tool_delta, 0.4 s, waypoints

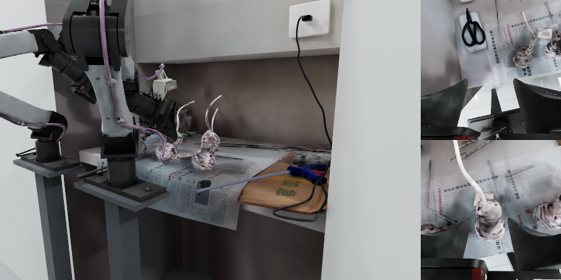R -129 162 891, 64 47 60, 66 5 -75, 69. L -375 71 1000, 60 59 53, 66 0 -75, 86. Camera 258, 0 20 98, 100 0 0

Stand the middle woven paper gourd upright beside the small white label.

R497497532503495491501 L500500500500500500501
